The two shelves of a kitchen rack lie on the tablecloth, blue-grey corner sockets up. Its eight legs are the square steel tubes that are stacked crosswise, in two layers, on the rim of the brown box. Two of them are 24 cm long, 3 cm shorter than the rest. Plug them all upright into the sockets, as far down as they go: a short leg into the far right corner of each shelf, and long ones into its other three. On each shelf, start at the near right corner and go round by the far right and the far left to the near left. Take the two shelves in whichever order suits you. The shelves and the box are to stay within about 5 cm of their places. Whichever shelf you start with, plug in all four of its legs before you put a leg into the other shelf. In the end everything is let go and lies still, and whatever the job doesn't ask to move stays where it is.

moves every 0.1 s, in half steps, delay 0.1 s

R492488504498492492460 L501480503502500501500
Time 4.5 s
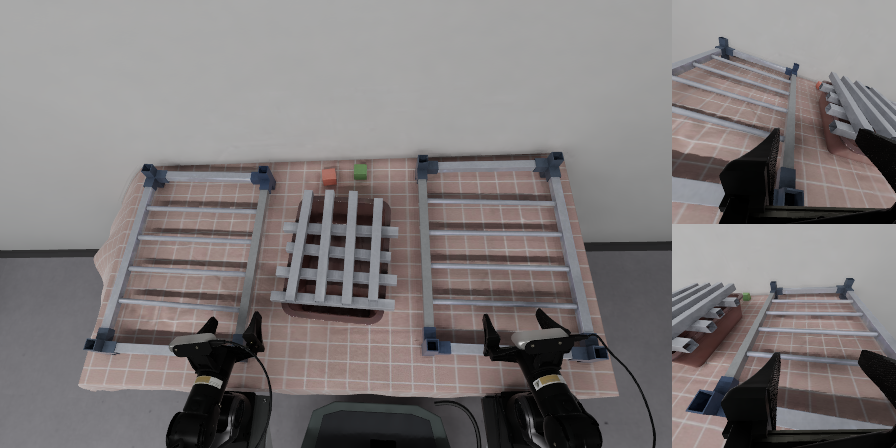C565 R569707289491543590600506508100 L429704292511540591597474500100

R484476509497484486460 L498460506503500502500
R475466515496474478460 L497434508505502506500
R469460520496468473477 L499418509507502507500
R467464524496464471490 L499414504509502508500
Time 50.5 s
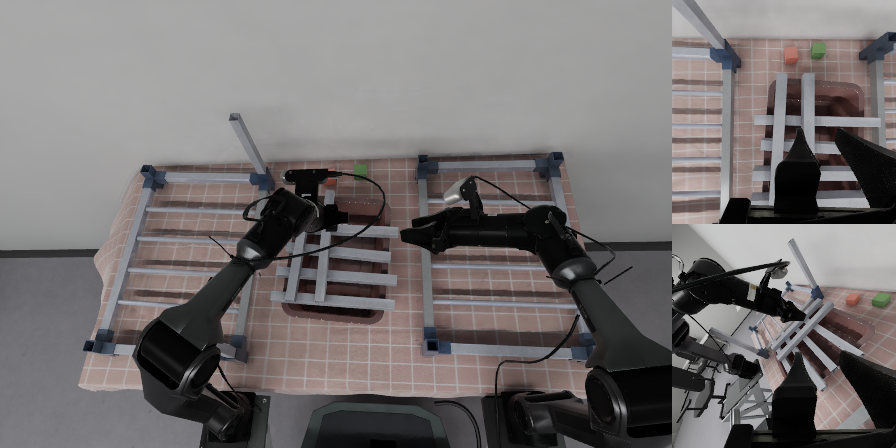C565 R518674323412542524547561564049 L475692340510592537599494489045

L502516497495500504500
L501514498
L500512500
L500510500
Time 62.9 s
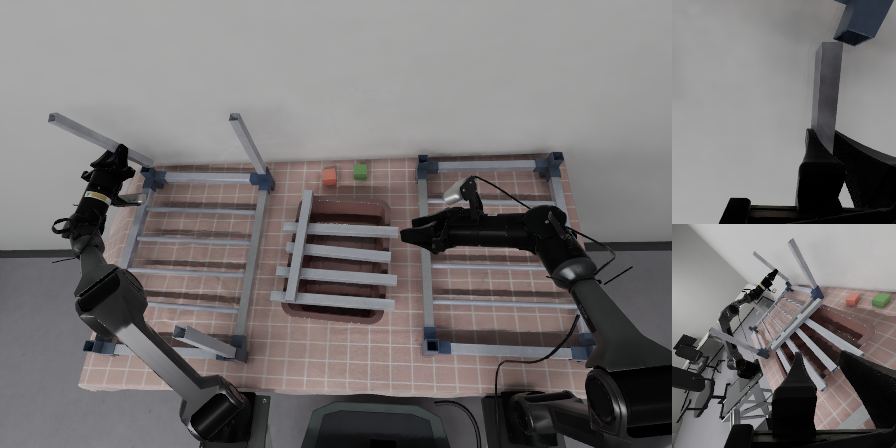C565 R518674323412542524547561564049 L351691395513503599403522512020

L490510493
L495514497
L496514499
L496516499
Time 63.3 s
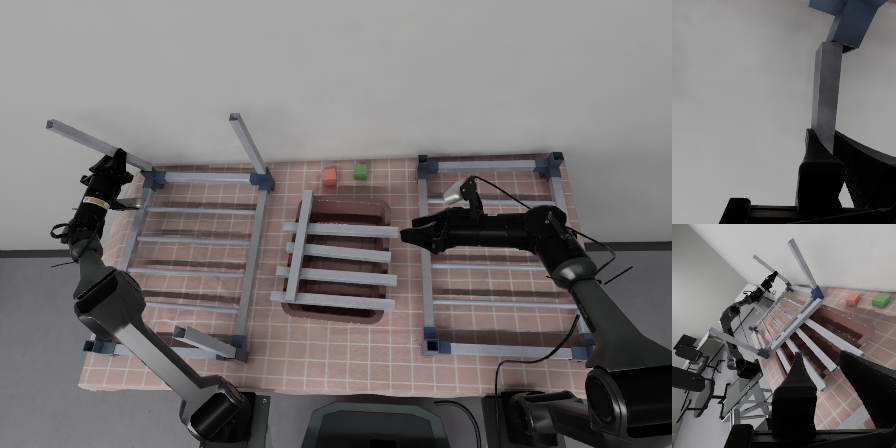C565 R518674323412542524547561564049 L349692394514501599403522514020

L492516497
L487514494
L482516490
L479514488
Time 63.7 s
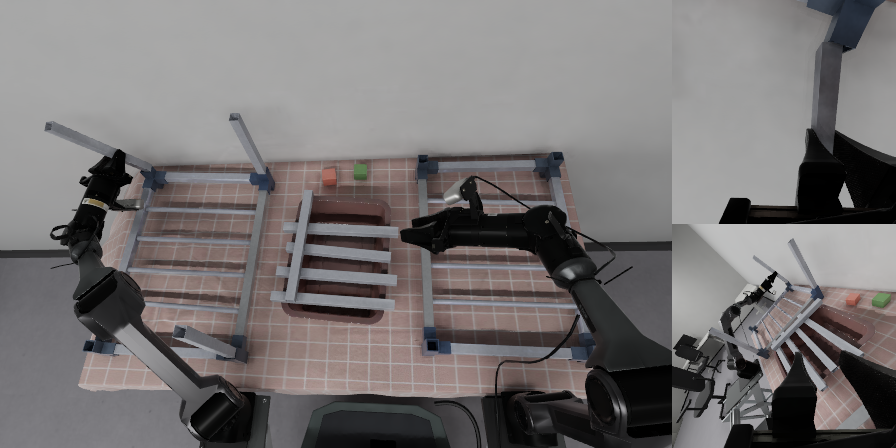C565 R518674323412542524547561564049 L348692393514500599404522514020

L482512488
L480510487
L478510485
L476508486
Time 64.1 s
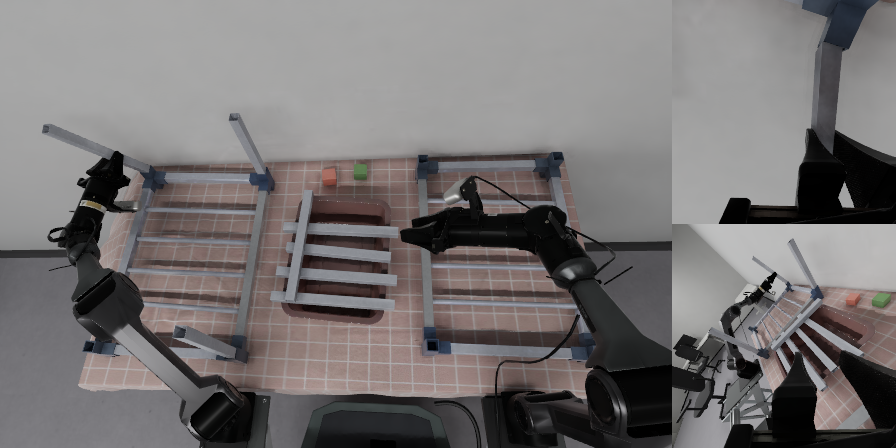C565 R518674323412542524547561564049 L347692392515499599404522515020

L482510490491496506490
L488514497489496509490
L498518506482496519490
L509520516476494525490
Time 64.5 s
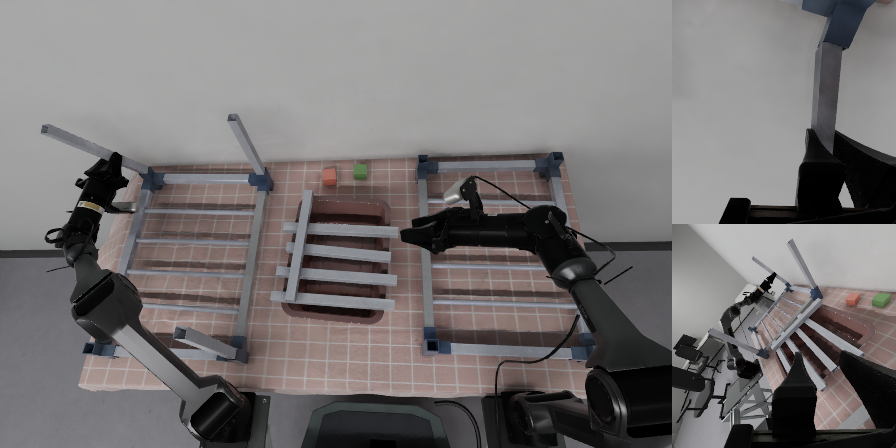C565 R518674323412542524547561564049 L347692392516501599403520515020

L505520513479494520490
L509522516480494518490
L510526517482496516490
L508526517483494515490
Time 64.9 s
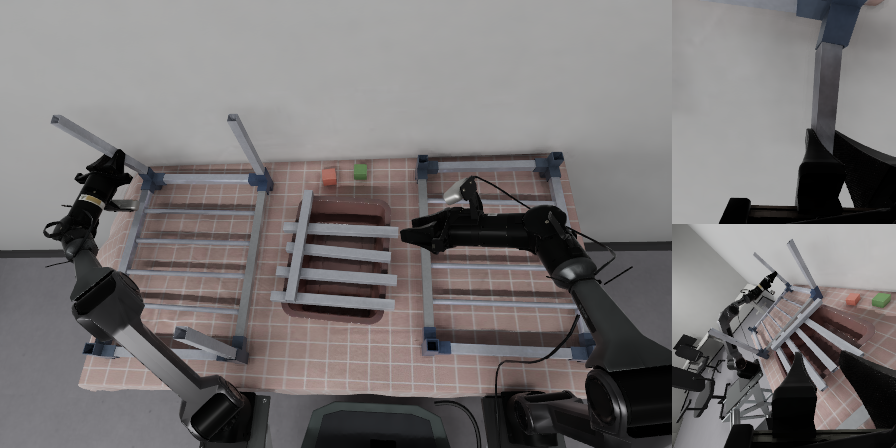C565 R518674323412542524547561564049 L349692393515509598402511514020

L510528517483496515490
L512522515484496513490
L512520515485496514490
L510518514488498511490
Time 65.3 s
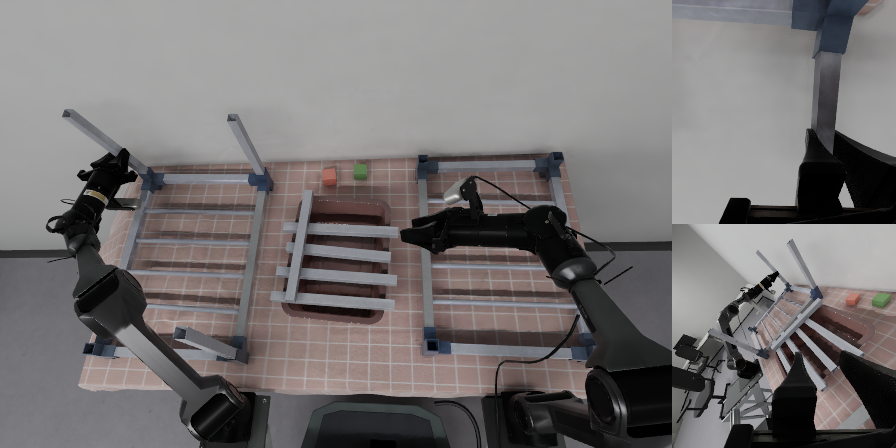C565 R518674323412542524547561564049 L350694395513517598401505512020

L513516513489498509490
L513512513489498509490
L509506511493498507490
L508500510495498504490
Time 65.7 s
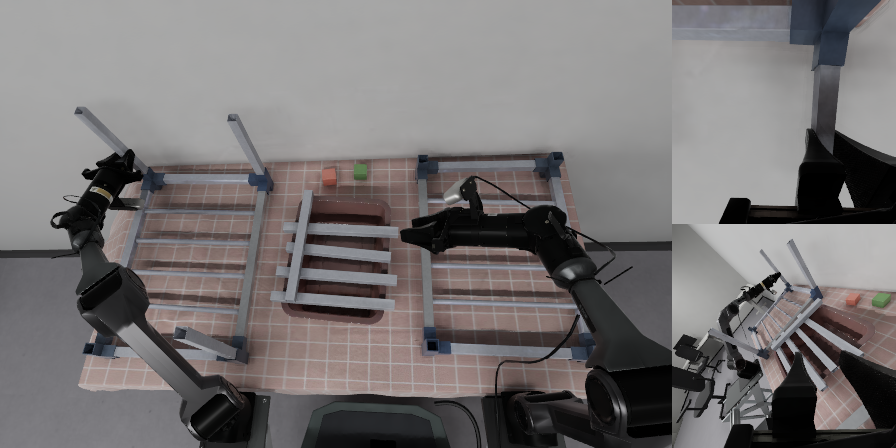C565 R518674323412542524547561564049 L352697396511523597401501511020

L505496506
L505494506
L505494506
L505494506
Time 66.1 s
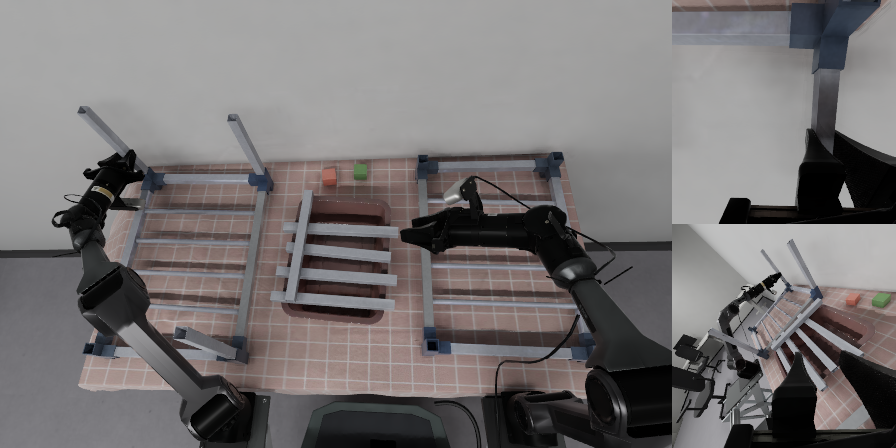C565 R518674323412542524547561564049 L352698397511524596401500511020

L504492505
L504490505
L503490502
L503492502
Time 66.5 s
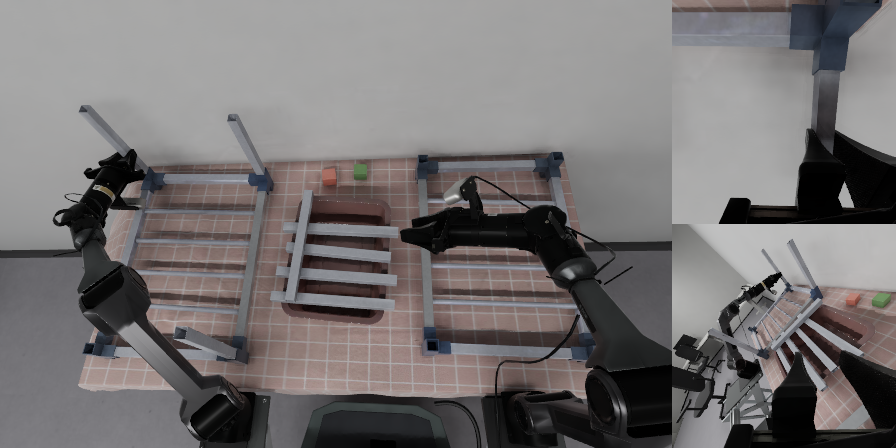C565 R518674323412542524547561564049 L352698397510526596401500510020

L503492502
L503494502
L503494502
L502494501
L502494501
L502496501
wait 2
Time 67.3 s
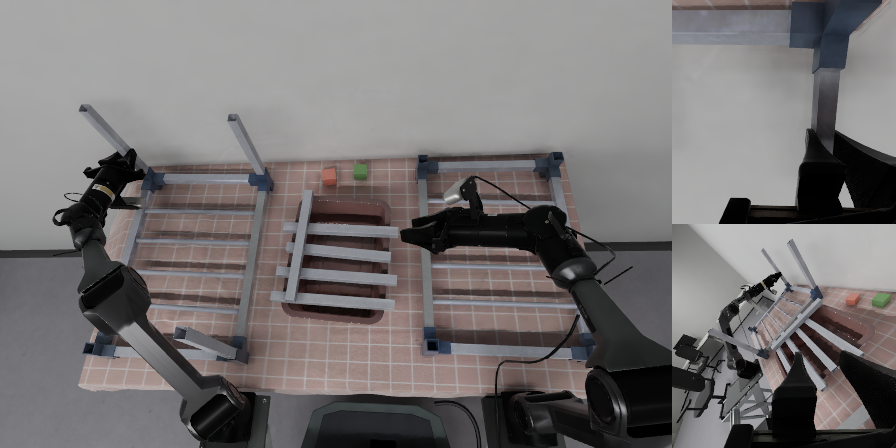C565 R518674323412542524547561564049 L352697397510525596401500510020

hold
L502504501
L502508501
L502512501
L502518501
L500518500500500500531
L500520500500500500531
L498520499498500499524
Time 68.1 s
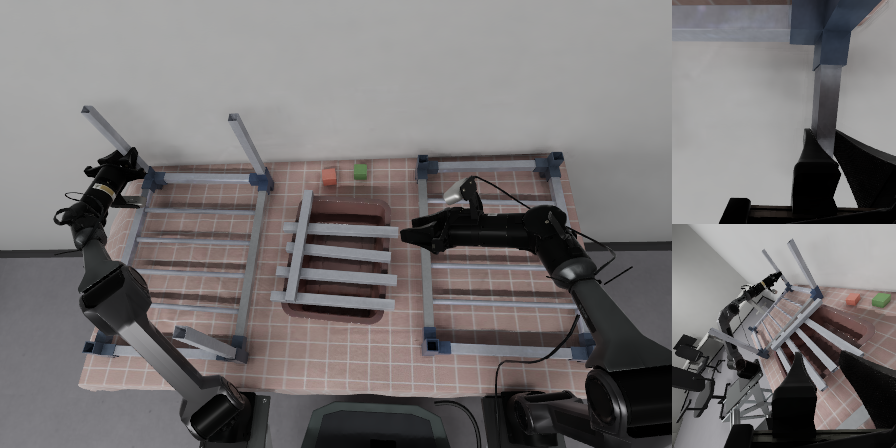C565 R518674323412542524547561564049 L353697398510524597401499511035

L492524494496500499505
L487526491
L487526491
L488526492
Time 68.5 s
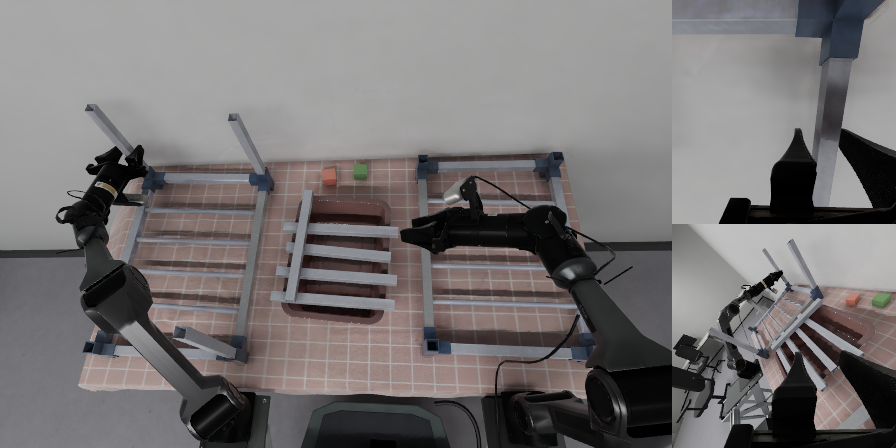C565 R518674323412542524547561564049 L354696399511523597401499511049

L490524493
L490518493
L491506470
L492496444
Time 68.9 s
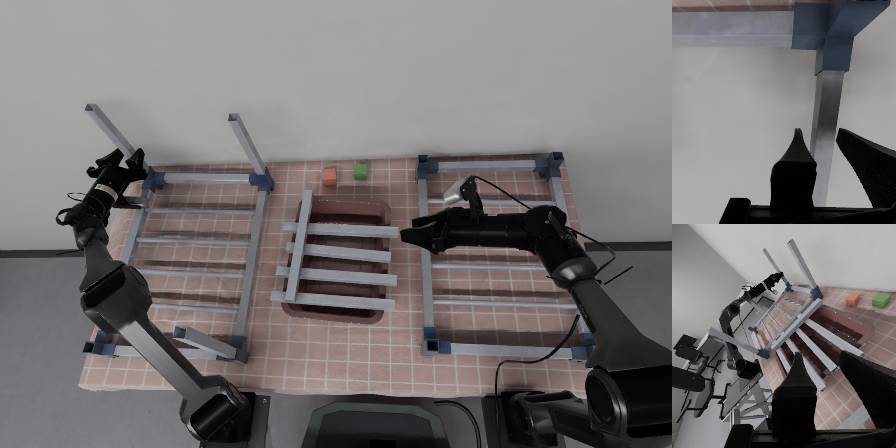C565 R518674323412542524547561564049 L353699398511525596401500511049

L492484427
L491470421
L503468432502496497495
L517474444502494489495
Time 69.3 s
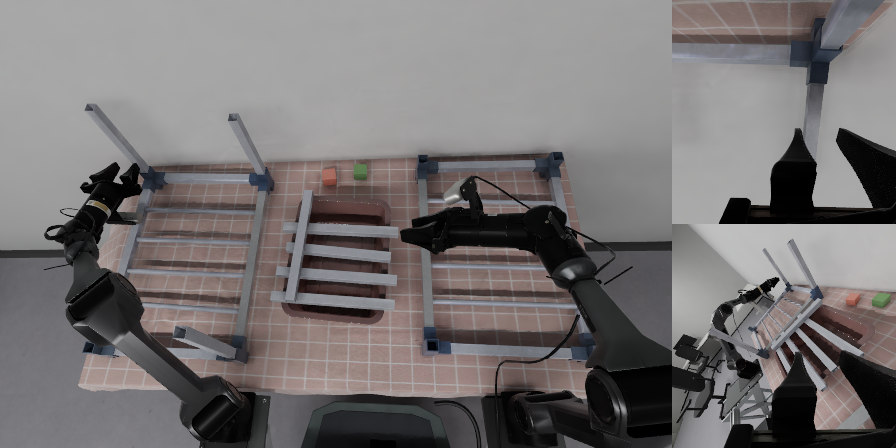C565 R518674323412542524547561564049 L351699386511527596401501511048

L534484460497488476500
L550490473495484465500
L554494484492480458500
L557496490490476457500
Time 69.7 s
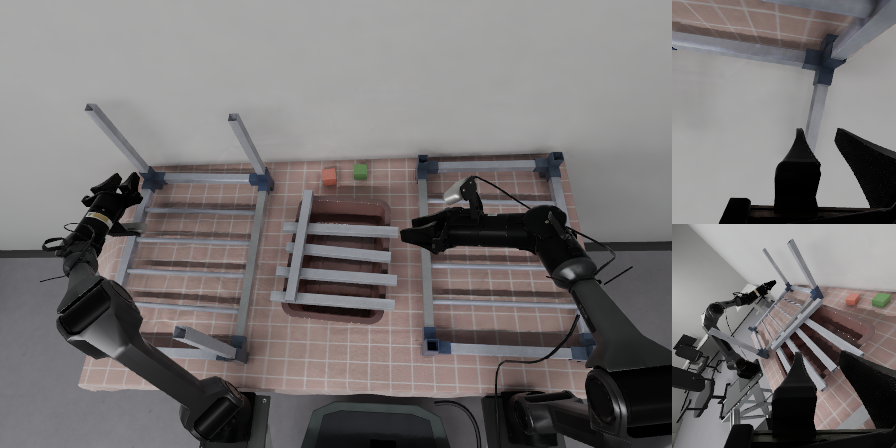C565 R518674323412542524547561564049 L356697378508528596401514505045

L554496491490474457500
L553496490489472456500
L552496487489470456500
L551496486488470458500
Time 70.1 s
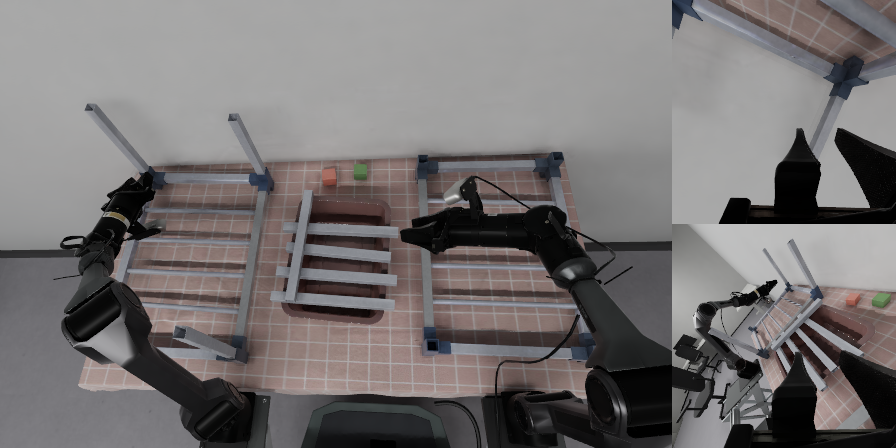C565 R518674323412542524547561564049 L366697376503533594407535490045

L550496483489470459500
L551496482489468459500
L552498480490468457500
L555500479489468456500
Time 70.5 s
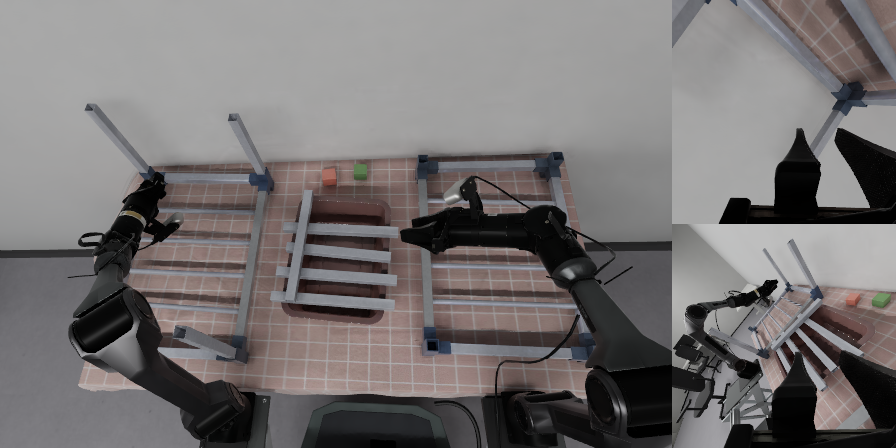C565 R518674323412542524547561564049 L374696374495539592419553474045

L553500478490468457500
L555502477490468457500
L556502475490468457500
L557504473490466457500
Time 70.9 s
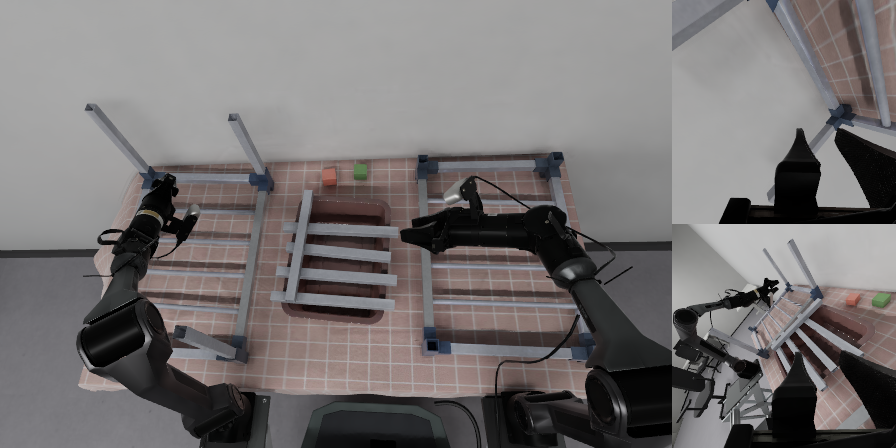C565 R518674323412542524547561564049 L383696370490546588438566458045

L558504472490466457500
L558504472490466457500
L557504469493466457500
L557504469493466457500
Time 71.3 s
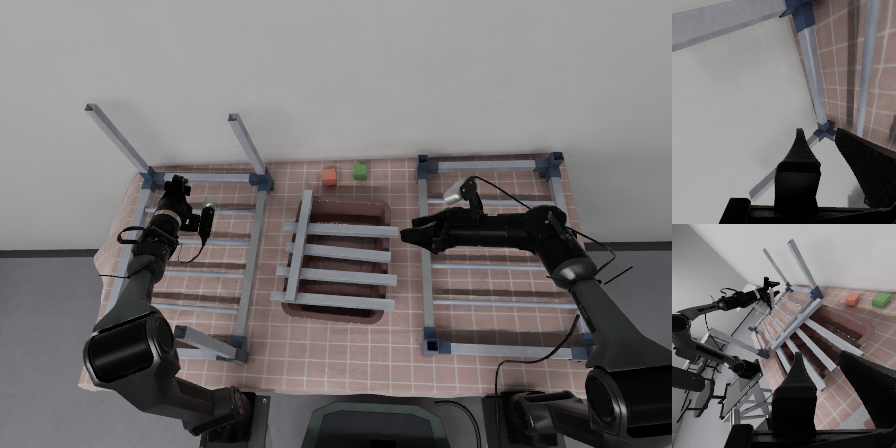C565 R518674323412542524547561564049 L393696367485553584462575446045

L559506467492466458500
L559506467492466458500
L560504466493466457500
L561504464493466457500
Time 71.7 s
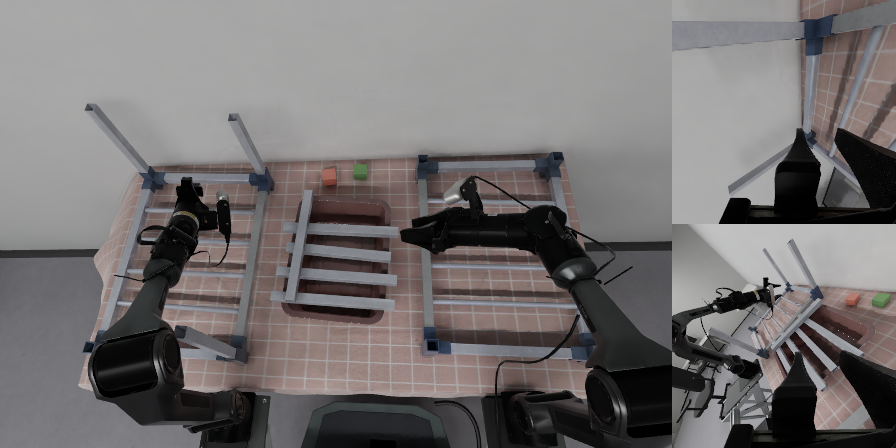C565 R518674323412542524547561564049 L403697362483558579488579439045

L561506464493466457500
L561506464492466458500
L562508462492466458500
L562506462492466458500
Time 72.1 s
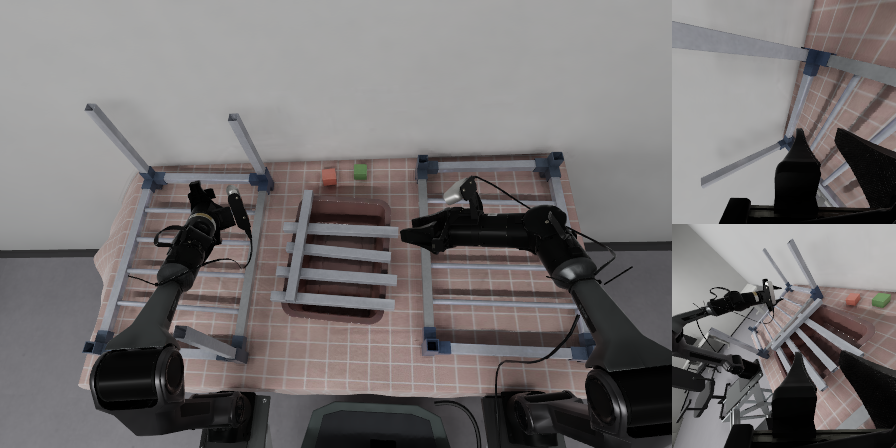C565 R518674323412542524547561564049 L413697358482565574515576437045

L562506462492464458500
L563506461492464458500
L562504462492464458500
L564500463492464458500
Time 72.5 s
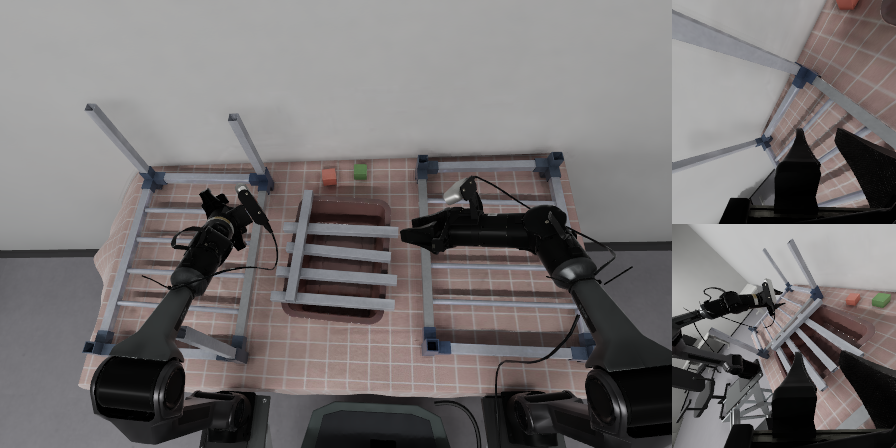C565 R518674323412542524547561564049 L423698352484571568542568440045

L564498463494466459500
L565494464495466458500
L564494466494466459500
L566492467492466458500
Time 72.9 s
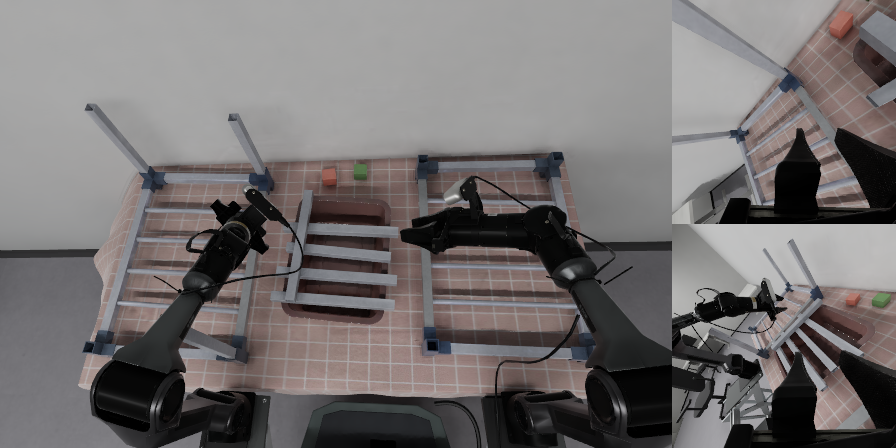C565 R518674323412542524547561564049 L433699347487577563565554447045

L567492466492466458500
L567492466492466458500
L567492466491466460500
L568490464489466459500
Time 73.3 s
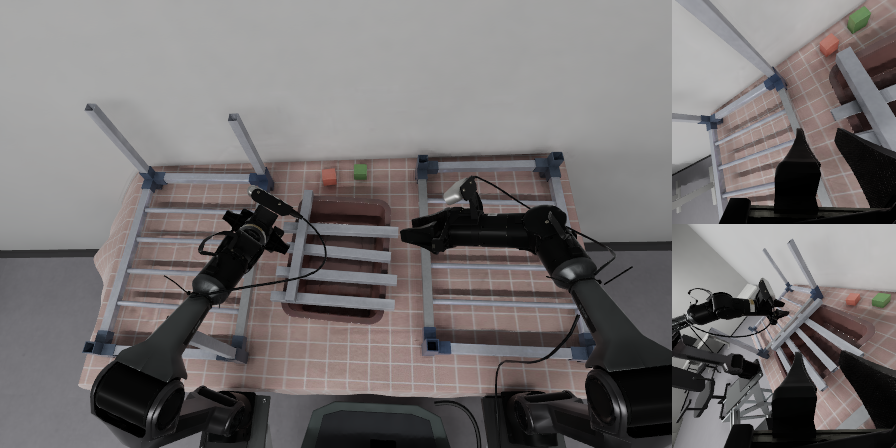C565 R518674323412542524547561564049 L443698342493581558583536459045

L564490466490468462500
L556490468491472467500
L547490474492476473500
L530492481495484482500
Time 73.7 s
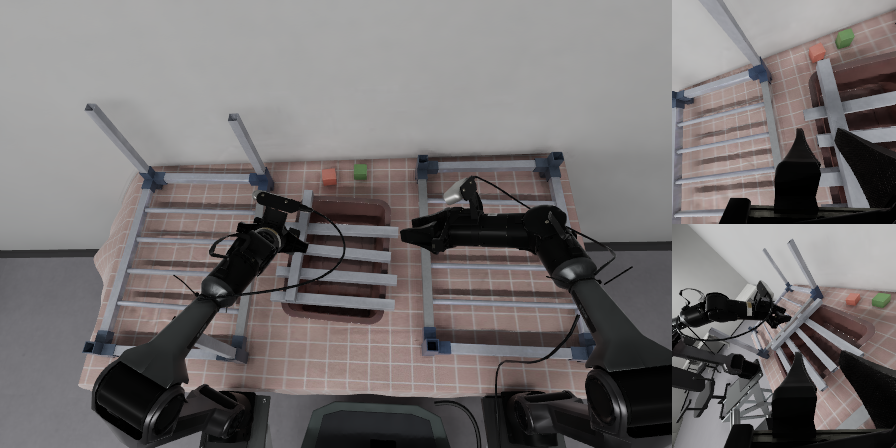C565 R518674323412542524547561564049 L453698337500585553594518472045

L525492485496486485500
L525492485495488487500
L525490485495488487500
L525492485495490487500
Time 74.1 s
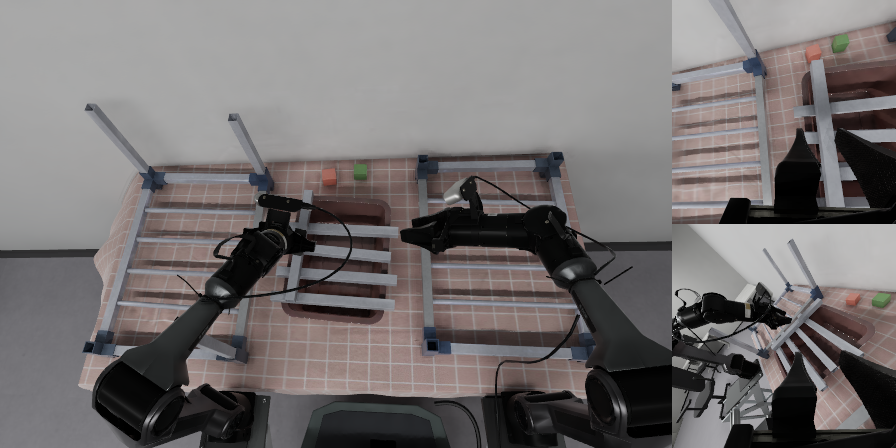C565 R518674323412542524547561564049 L457697335502586551597510479045

L522494486496490488500
L522494486496492488500
L521494487495492489500
L517494490496494492500
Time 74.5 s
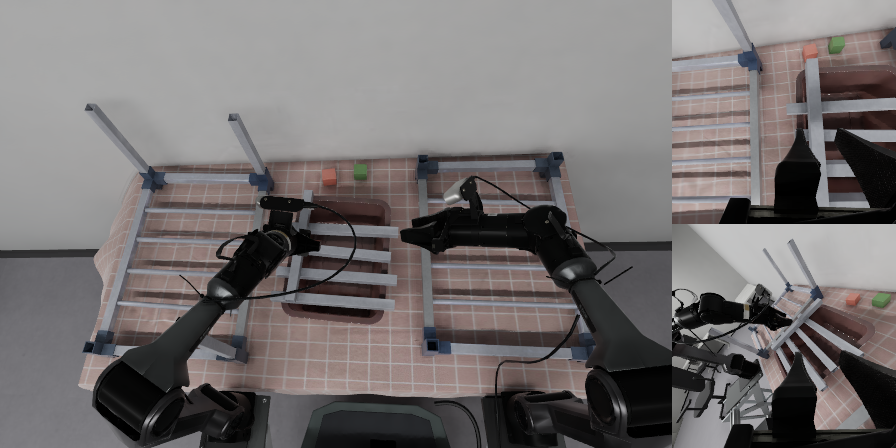C565 R518674323412542524547561564049 L459697334505587550598504483045

L511494491497496493500
L507496493
L506496495
L505496496
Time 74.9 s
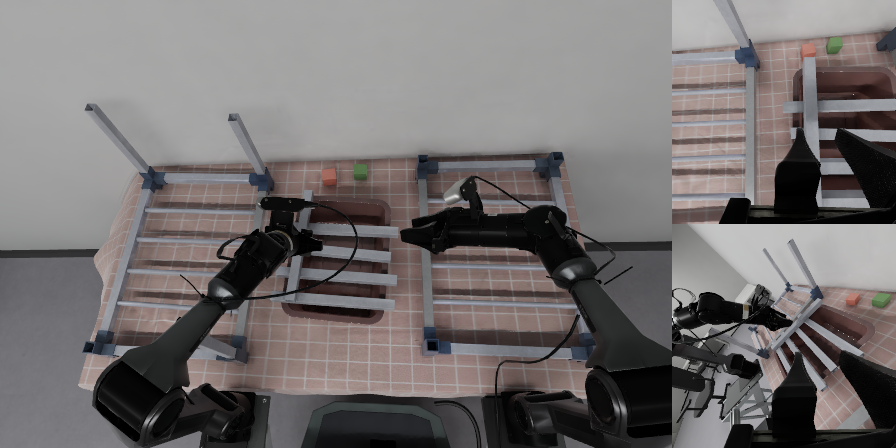C565 R518674323412542524547561564049 L461697333506587549599502485045

L503494495
L503496495
L502496497
L503496499
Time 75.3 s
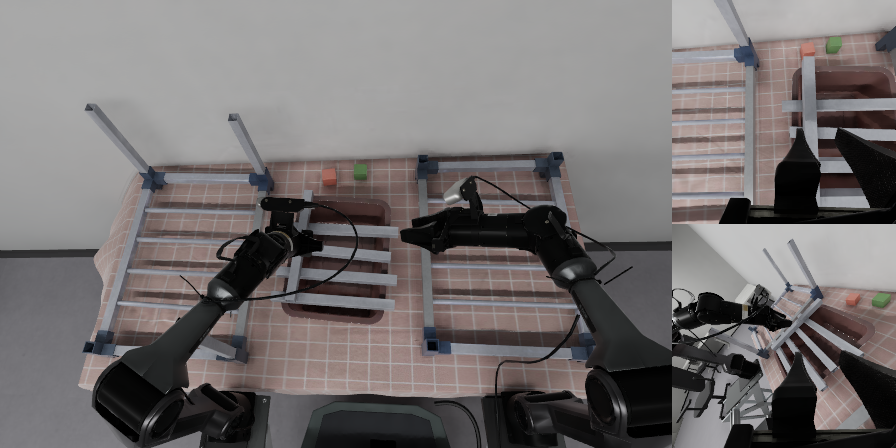C565 R518674323412542524547561564049 L461697332506587548599501485045

hold
hold
hold
hold
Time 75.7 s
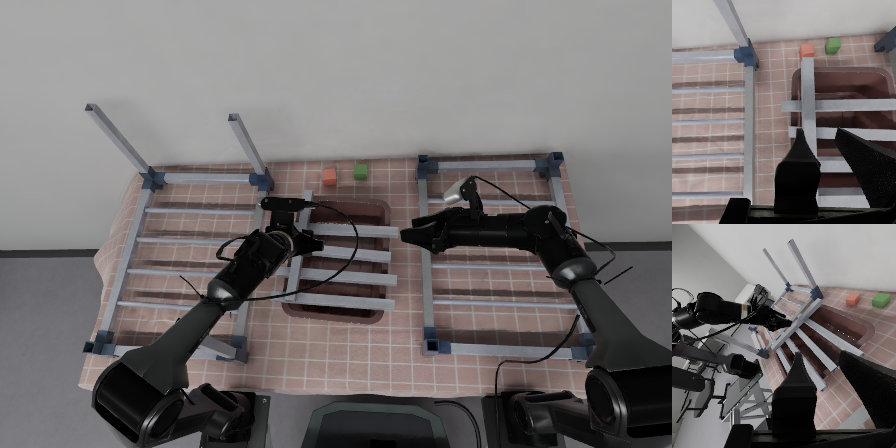C565 R518674323412542524547561564049 L461696332507587549599501485045

L501522513
L504542527499498502500
L505562539
L504574544
L499562538
L498550528
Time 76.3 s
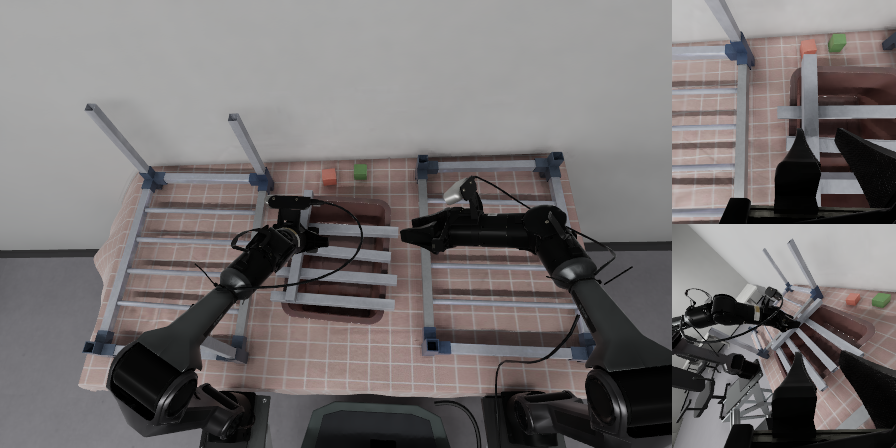C565 R518674323412542524547561564049 L463704337507588548599500486045

L496532517
L494520508
R483510500505494496494 L492514504501500503460
R467522499510488492494 L493514503501500503460
